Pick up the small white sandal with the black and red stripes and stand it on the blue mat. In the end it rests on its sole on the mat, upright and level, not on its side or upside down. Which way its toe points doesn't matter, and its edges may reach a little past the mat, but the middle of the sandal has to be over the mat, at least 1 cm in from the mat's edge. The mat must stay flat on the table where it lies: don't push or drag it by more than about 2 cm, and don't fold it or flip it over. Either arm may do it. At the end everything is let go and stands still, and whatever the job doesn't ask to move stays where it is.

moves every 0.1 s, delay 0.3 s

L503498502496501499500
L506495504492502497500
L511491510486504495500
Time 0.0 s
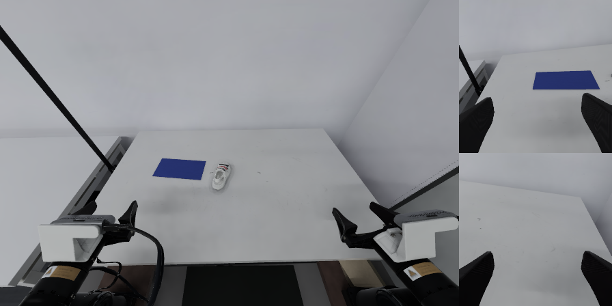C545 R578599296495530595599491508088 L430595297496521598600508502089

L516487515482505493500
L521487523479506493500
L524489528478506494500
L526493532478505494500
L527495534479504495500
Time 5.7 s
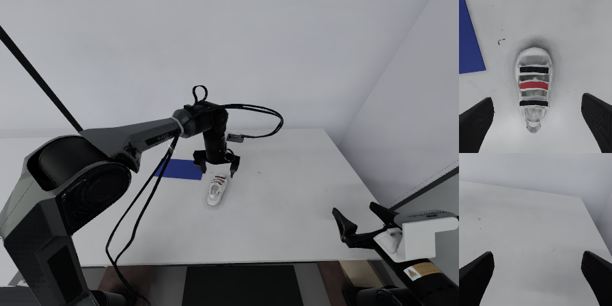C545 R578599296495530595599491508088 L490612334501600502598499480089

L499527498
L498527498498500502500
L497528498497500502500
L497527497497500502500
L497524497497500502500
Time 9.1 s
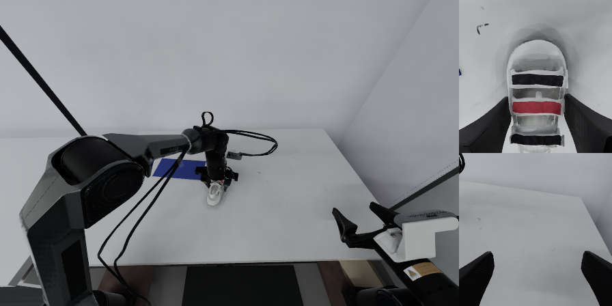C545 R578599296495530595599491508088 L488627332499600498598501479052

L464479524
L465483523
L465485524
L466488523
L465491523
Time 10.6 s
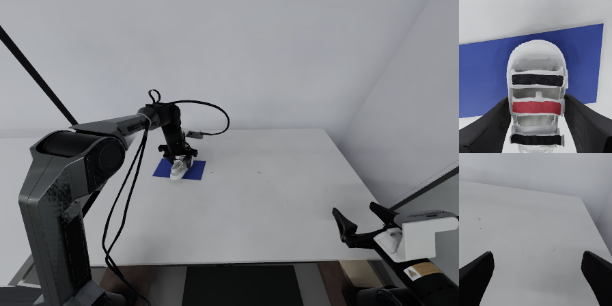C545 R578599296495530595599491508088 L453623354499600497598500480052

L491491508
L491491509
L493490508
L495489506
L497488505
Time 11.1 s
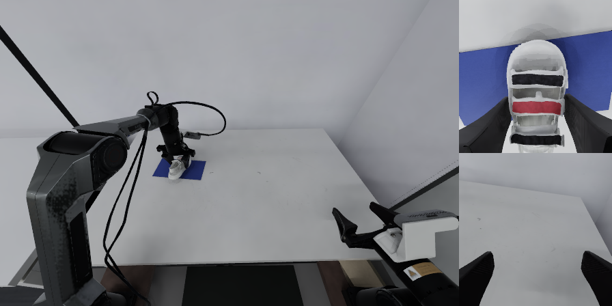C545 R578599296495530595599491508088 L450625356499600496598500480052

L498487505
L498487505
L498487505
L498489503
L498491501
L499493500
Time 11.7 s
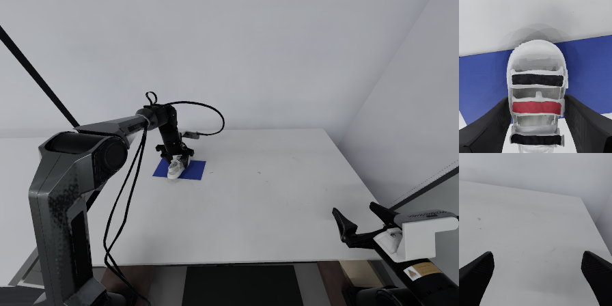C545 R578599296495530595599491508088 L449625357499600497598500480052

L500494501
L500496501
hold
hold
hold
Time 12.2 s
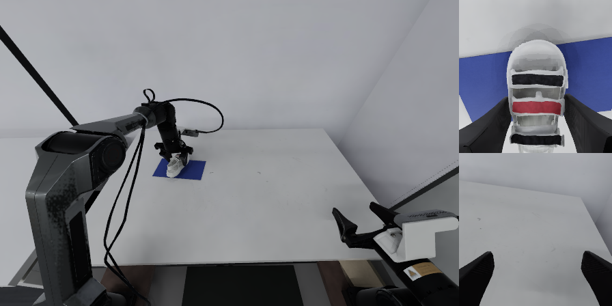C545 R578599296495530595599491508088 L449623358500600498598500480052

hold
L500503500
L500506500
L500508500
L500510500
L500513499
L500514500
L500515500
L500516500
L500517499
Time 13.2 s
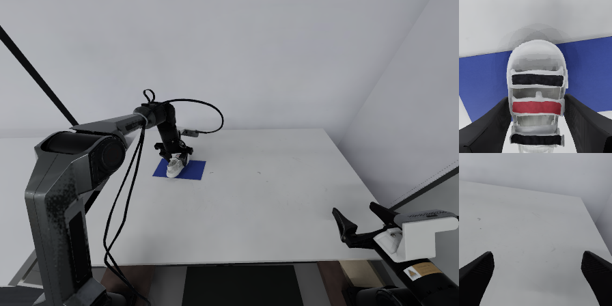C545 R578599296495530595599491508088 L449623357500600498598500480052

L500518499
L500519498
L500519498
L500519499
L500519499
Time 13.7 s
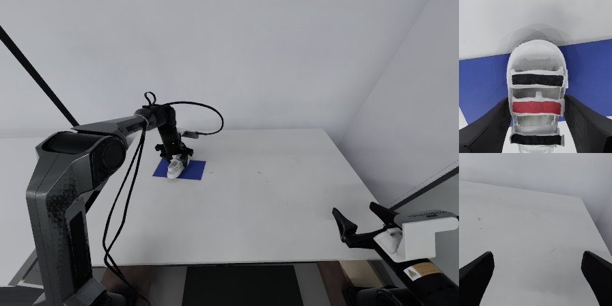C545 R578599296495530595599491508088 L449626358500600499598500480052

L500519499
L500519498
L500521498
L500500500500500500490
hold
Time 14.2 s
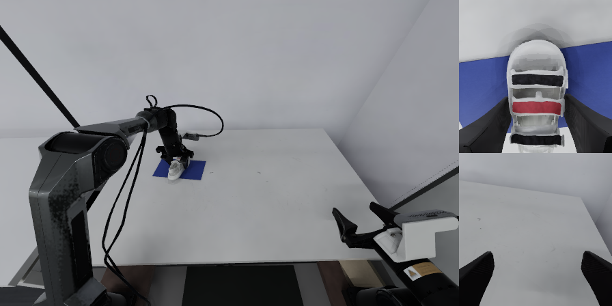C545 R578599296495530595599491508088 L448628358500600499598500480052

L500502500
L500502501
L500502501500500500537
L500502501500500500537
L500502501500500500531
L500503500500500500511
L500503500
L500503500
L500503500
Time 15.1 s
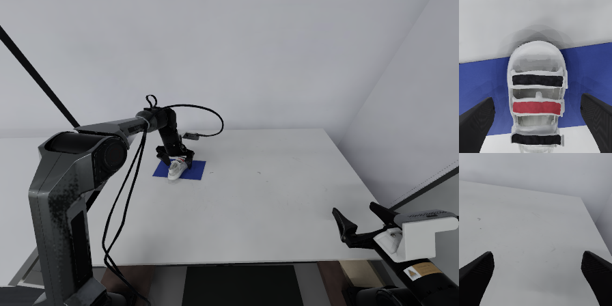C545 R578599296495530595599491508088 L449627358500600499598500480088

L500502500
L500492499
L500481499
L500465500502500500500
L500452499505500499500
L500449499508500499500
L500452499509500499500
L500470500506500499500
L500484500
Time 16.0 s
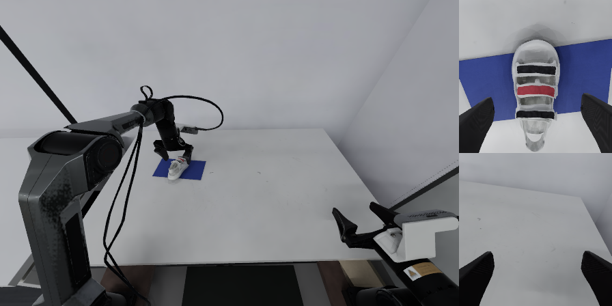C545 R578599296495530595599491508088 L449618358500600502598500479088

L499494500
L500496500
L500496500
L500496500
L500496501
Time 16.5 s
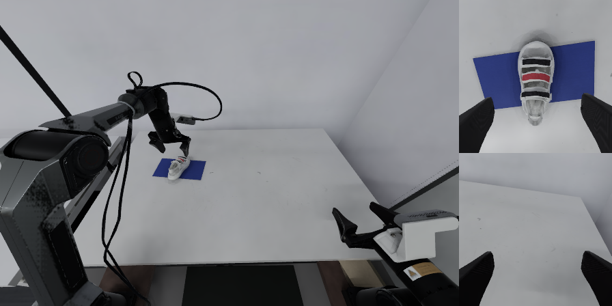C545 R578599296495530595599491508088 L449609358501600508598501479088

L500497500
hold
hold
hold
hold
hold
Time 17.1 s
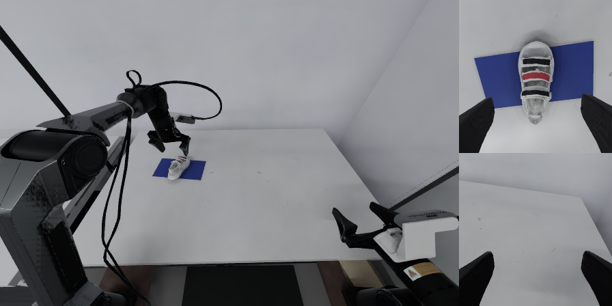C545 R578599296495530595599491508088 L449608358501600509598501479088

hold
hold
hold
hold
hold
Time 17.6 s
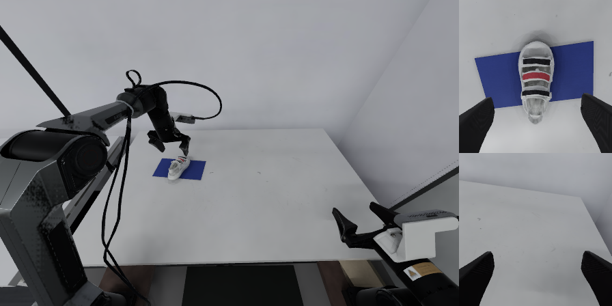C545 R578599296495530595599491508088 L449608358501600509598501479088

hold
hold
hold
hold
hold
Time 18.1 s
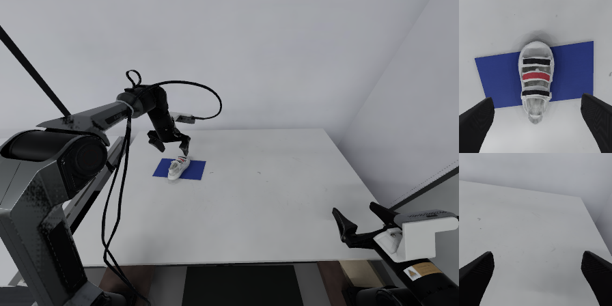C545 R578599296495530595599491508088 L449608358501600509598501479088

done
